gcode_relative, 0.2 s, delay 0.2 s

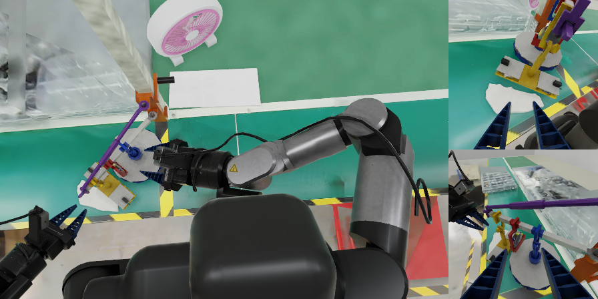R 273 183 215, 22 88 -42, 97 -24 0, 50. L 170 403 91, 68 -51 -53, -42 -86 28, 31. Camera 129 3 1147, 17 -1 -99, -8 -100 0

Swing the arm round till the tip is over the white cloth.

T1 G91 G1 X-0.7 Y-2.9 Z2.1
T2 G91 G1 X0.0 Y0.0 Z0.0 A0.0 B0.0 C0.0 S31.8
